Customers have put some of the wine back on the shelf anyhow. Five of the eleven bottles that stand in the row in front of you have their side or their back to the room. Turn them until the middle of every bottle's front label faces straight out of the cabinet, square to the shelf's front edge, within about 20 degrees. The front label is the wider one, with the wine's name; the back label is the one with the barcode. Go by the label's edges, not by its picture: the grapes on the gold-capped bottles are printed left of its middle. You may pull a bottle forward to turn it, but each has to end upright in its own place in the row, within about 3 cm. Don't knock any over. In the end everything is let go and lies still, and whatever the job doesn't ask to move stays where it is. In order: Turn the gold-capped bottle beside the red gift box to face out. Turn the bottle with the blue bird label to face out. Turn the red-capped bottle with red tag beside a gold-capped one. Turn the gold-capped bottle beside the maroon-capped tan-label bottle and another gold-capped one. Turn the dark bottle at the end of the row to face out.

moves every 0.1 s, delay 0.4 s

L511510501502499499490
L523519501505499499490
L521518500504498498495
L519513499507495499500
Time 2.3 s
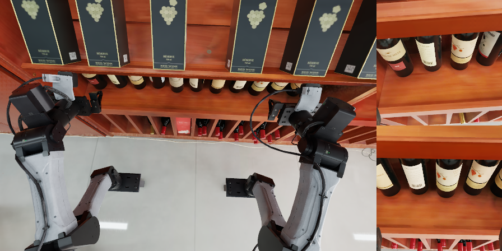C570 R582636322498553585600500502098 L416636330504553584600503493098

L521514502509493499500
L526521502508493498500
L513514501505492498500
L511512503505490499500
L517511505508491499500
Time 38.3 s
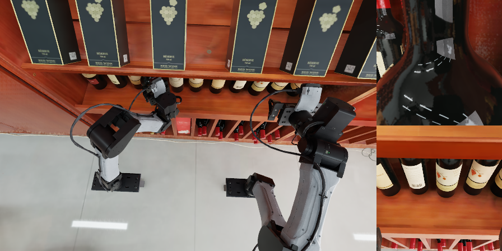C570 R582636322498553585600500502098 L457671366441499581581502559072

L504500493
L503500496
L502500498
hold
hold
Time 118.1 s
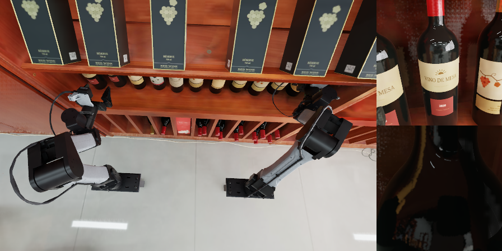C570 R643671381519499598598498481091 L407667355513498599599503487091

R499499500500500500460
R499499500500500500460
R499499500500500500479
R499500500500500500480
R499500500500499500480
R499493500
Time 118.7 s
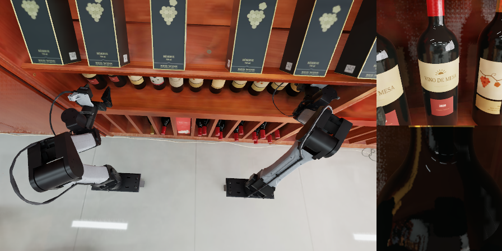C570 R643671381520499598598498480071 L407667355513498599599503487091

R499486500
R499487492
R499487482501497499490
R498489469501494499490
R495489459501490499490
R495490452502490499490
R496490449502491499490
R491491452501487500490
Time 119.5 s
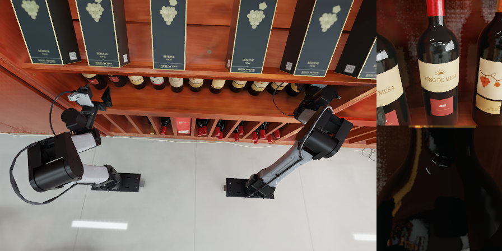C570 R642671380519500598598498481071 L407667355513498599599503487091

R488491458501484500490
R487490469501486499490
R483490475501484500490
R480490479501482500490
R482490482501484500490
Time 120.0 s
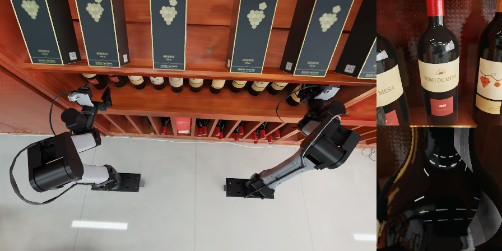C570 R640671365506500600600498494071 L407667355513498599599503487091

R480490485501483500490
R480490488501483500490
R480490489501483500490
R483489491502486500490
R486492493502488500490
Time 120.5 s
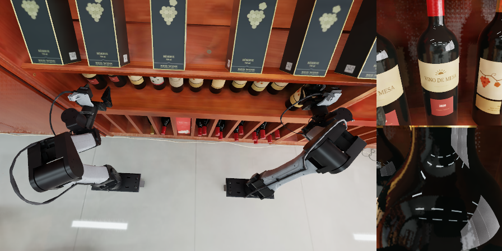C570 R637671359490500600599498510071 L407667355513498599599503487091

R489495494502490501490
R490497495501491501490
R491499496501491501490
R493499496501493500490
R494499495501494500490
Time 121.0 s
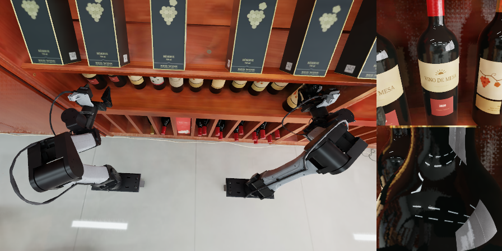C570 R632671357477499597597497523071 L407667355513498599599503487091

R495499495500495500490
R495499495500495501490
R495499495500496500490
R495499495500496501490
R496499496500496501490
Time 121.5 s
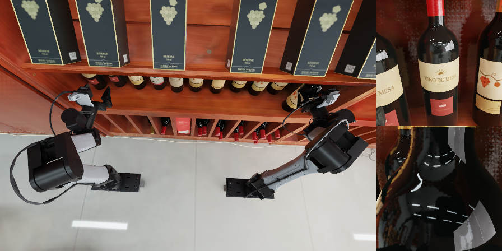C570 R632671357474499597597497526071 L407667355513498599599503487091

R496499497500497501490
R497499498
hold
hold
hold
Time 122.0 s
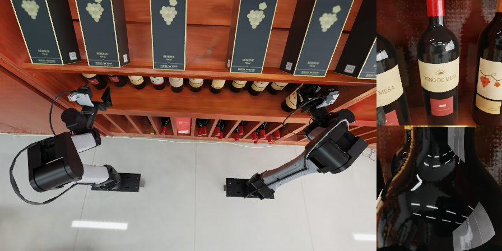C570 R630671356470498595595497530071 L407667355513498599599503487091

hold
hold
hold
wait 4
R501499500500501500528
R502499500500501500528
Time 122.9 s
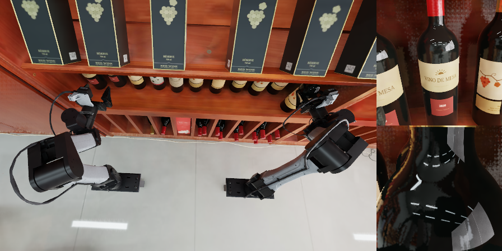C570 R630671356469498595595497531071 L407667355513498599599503487091

R502499500500501500519
hold
hold
hold
R506500492501506498500
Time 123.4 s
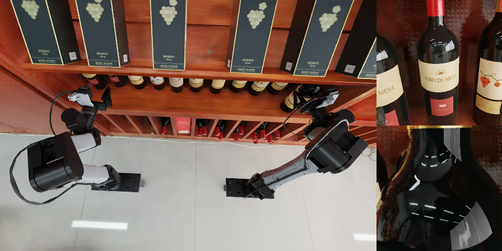C570 R630671356469498595595500531098 L407667355513498599599503487091

R510500484501512498500
R511500482501515498500
R510498484501516498500
R509498486501516498500
R509499486500517499500
R507499491500516499500
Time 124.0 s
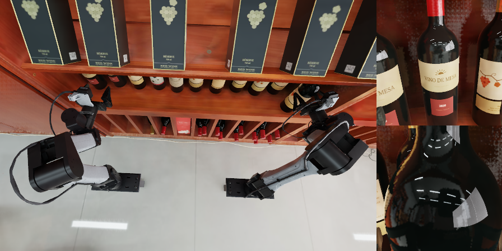C570 R630672352476498597597500524098 L407667355513498599599503487091

R504499496501516498500
R503499498501516498500
R502500499500516499500
R500499501501520499500
R499498501501524499500
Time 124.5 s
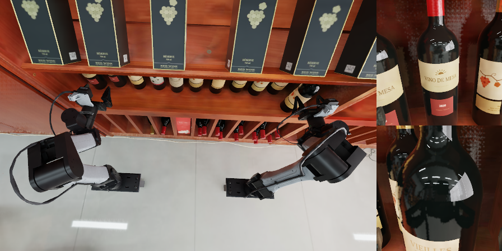C570 R631672347492498600600500508098 L407667355513498599599503487091

R500500501501528500500
R504499500501531500500
R506499499500532500500
R507499497500533500500
R507499496500533500500
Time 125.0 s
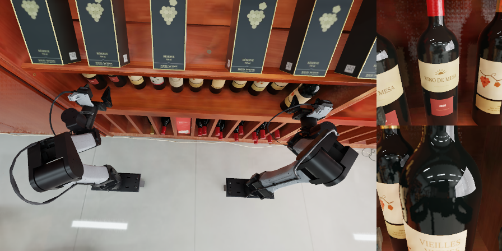C570 R629672346514498599599499486098 L407667355513498599599503487091

R507501495500533500500
R507501494500534500500
R506501493500534500500
R506501496500533500500
R507501500500532500500
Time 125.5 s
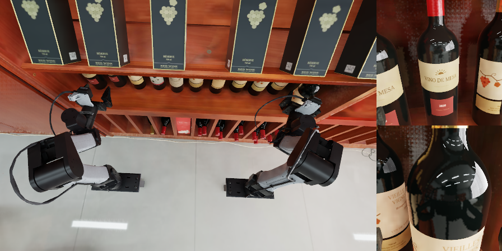C570 R625672349548498588588499452098 L407667355513498599599503487091

R515503507499528500500
R519506509497523501500
R520506510497518501500
R514505511498513500500
R508506510498508500500
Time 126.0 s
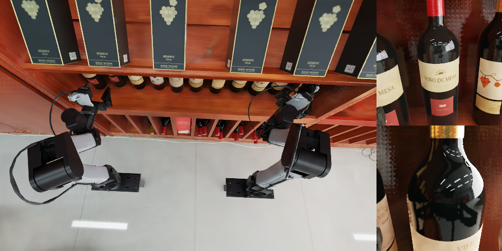C570 R624670351572496569569499428098 L407667355513498599599503487091

R506508509497506500500
R506508509497504500500
R506508511497503500500
R507508510497503500500
R507508510497503500500
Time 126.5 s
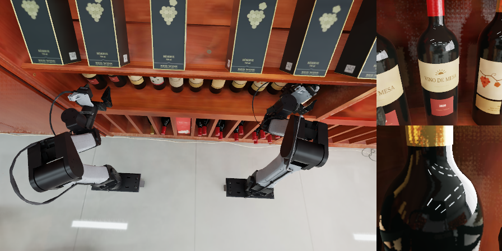C570 R632669354584497554554500416098 L407667355513498599599503487091

R507508509497503500500
R506508507497503500500
R505508505497502500500
R504509504497502500500
R504509504497502500500
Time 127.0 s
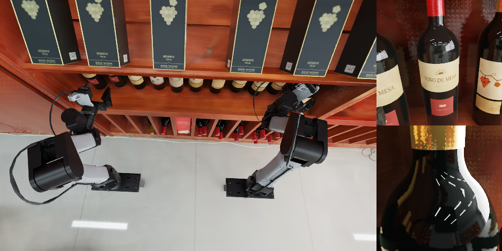C570 R633669356585496552552500415098 L407667355513498599599503487091

R503509505497502500500
R503508505497502500500
R502507503497501500500
R501503501
hold
hold
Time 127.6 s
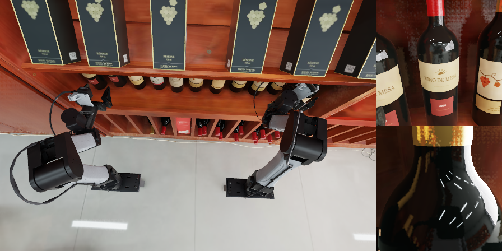C570 R634670357586497551551499414098 L407667355513498599599503487091

hold
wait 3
R500500500500500500460
R500501500500500500460
R500500500500500500473
R499500501500499500480
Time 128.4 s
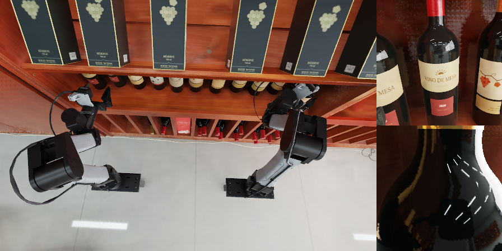C570 R634671358586498551551497414098 L407667355513498599599503487091

R499501502500499500480
R499500502500499500480
R499491501
R499481501
R501481503500494500490
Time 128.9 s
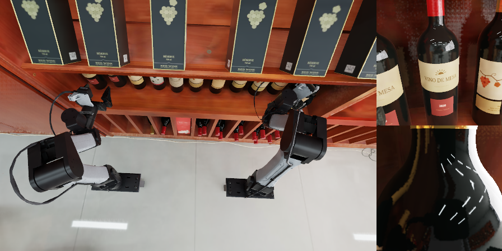C570 R635671357587498550550497413071 L407667355513498599599503487091

R502482503502489499490
R506484504503482499490
R508485503504477498490
R509486505504474498490
R508488507503473498490
R504489512503472498490
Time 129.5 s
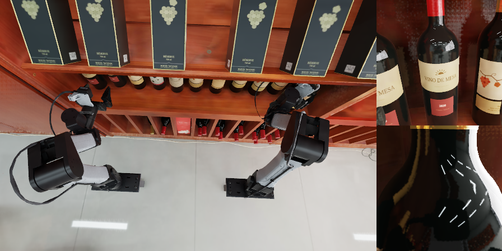C570 R636671359583501556556495417071 L407667355513498599599503487091

R500490517502472498490
R496490523502472498490
R494489529502471497490
R490489534503470498490
R487489536503470498490
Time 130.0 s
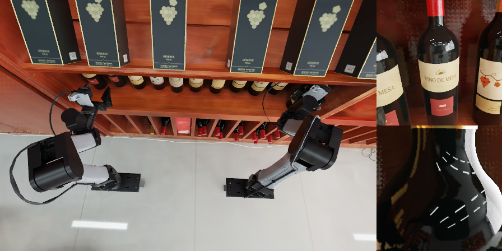C570 R643671360563501577577498437071 L407667355513498599599503487091

R484488536503472499490
R483488533503476499490
R484488528503479499490
R484488523503483500490
R485490519503486500490
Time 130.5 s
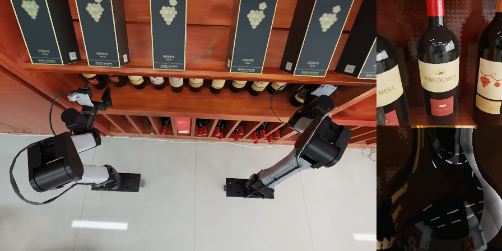C570 R647671368542501591591497458071 L407667355513498599599503487091

R486492516503490500490
R487493514503492500490
R487495513503493500490
R488497514502494500490
R488498514502494500490
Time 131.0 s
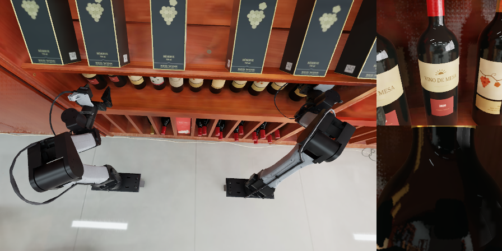C570 R646671377525501597597497475071 L407667355513498599599503487091

R488498512502495501490
R487498510501496501490
R487498508501496501490
R487498508501496501490
R487498508501496501490
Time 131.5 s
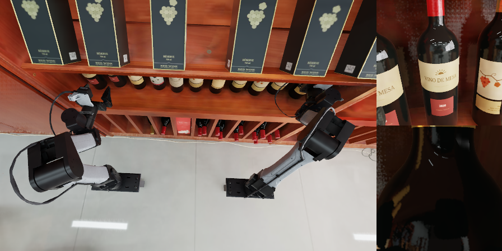C570 R646671379522499598598497478071 L407667355513498599599503487091

R487498508501496501490
R488498507501496501490
R489498505501497501490
R492498503
R495498501
R498498500
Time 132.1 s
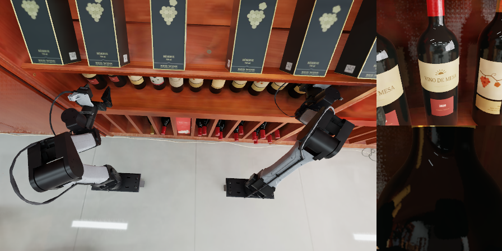C570 R645671381520499598598496479071 L407667355513498599599503487091

R499498499
R499498499
R499498499
R499498499
R499498499
hold
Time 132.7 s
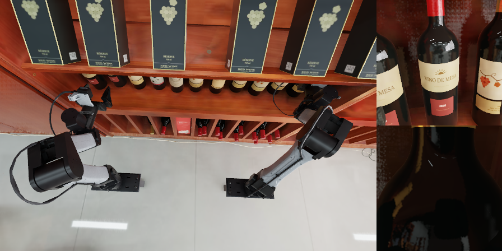C570 R643671382519499598598497481071 L407667355513498599599503487091

hold
hold
hold
hold
R500499499500500500521
R500499499500500500521
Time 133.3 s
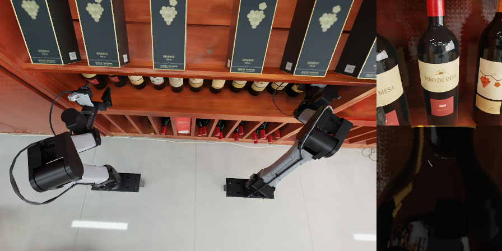C570 R643671382518499598598498482071 L407667355513498599599503487091

R501499499500501499516
R507499497500503497500
R509499497500504497500
R509499497500504497500
R507500482499504497500
R504500468499504498500
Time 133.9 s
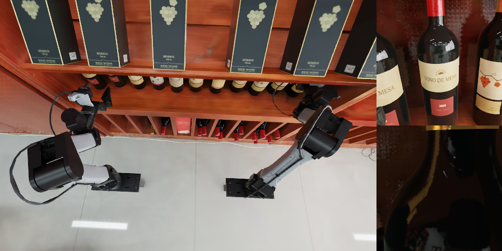C570 R640671382515499599599500485090 L407667355513498599599503487091

R504500468499503498500
R502497465
R497498462
R494500456
R496499469
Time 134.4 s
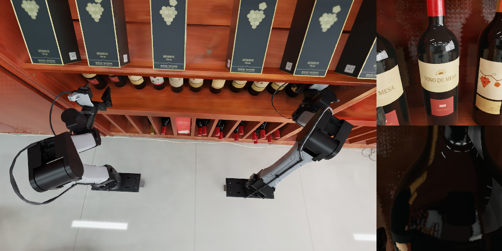C570 R641671376518499598598499482090 L407667355513498599599503487091

R495498469
R493498468500497499500
R493498466
R494496471
R494499480
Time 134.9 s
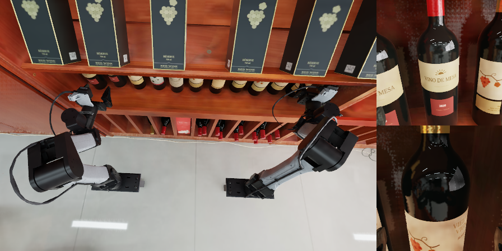C570 R639670362519498598598498481090 L407667355513498599599503487091

R495499483499497500500
R496499484499497500500
R497498485
R497500487
R497501488499498501500
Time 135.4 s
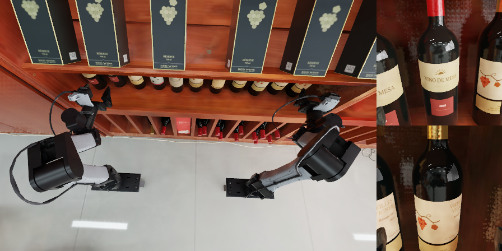C570 R637669352517498598598498483090 L407667355513498599599503487091

R497502488498498501500
R497502488
R497502489
R498504492
R499506495
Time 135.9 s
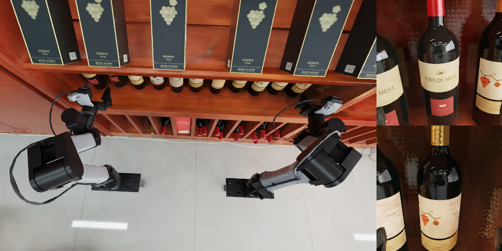C570 R636667347515497599599497485090 L407667355513498599599503487091

R500507496
R500507496
R501507496
R501507496
R500505497
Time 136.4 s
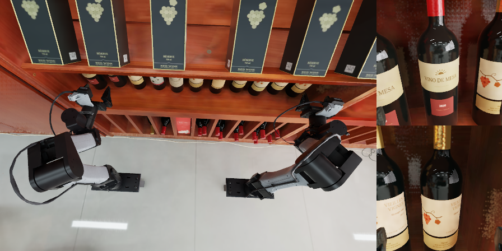C570 R635665346514496599599497486090 L407667355513498599599503487091

R500502499
hold
hold
hold
hold
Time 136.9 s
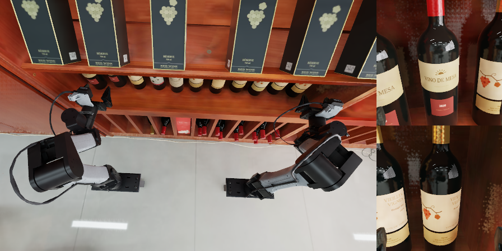C570 R635667345514498599599498486090 L407667355513498599599503487091

hold
hold
hold
hold
hold
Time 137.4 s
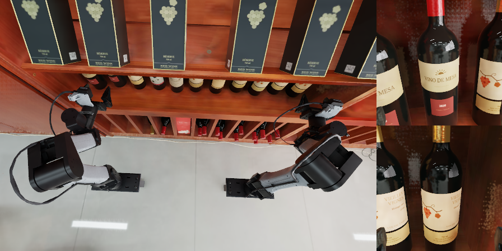C570 R635667345514499599599498486090 L407667355513498599599503487091

hold
hold
hold
hold
hold
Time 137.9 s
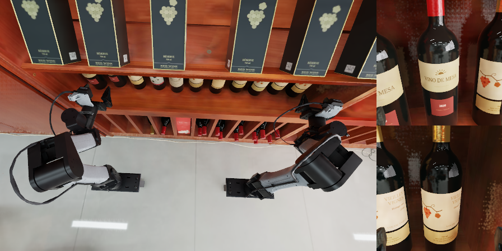C570 R635667345514499599599498486090 L407667355513498599599503487091

hold
hold
hold
hold
hold
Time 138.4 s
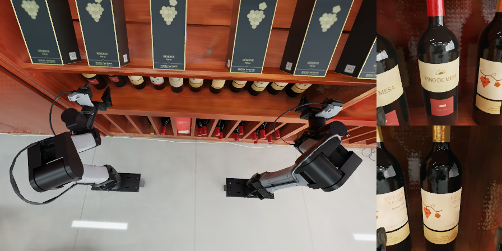C570 R635667345514499599599498486090 L407667355513498599599503487091

done
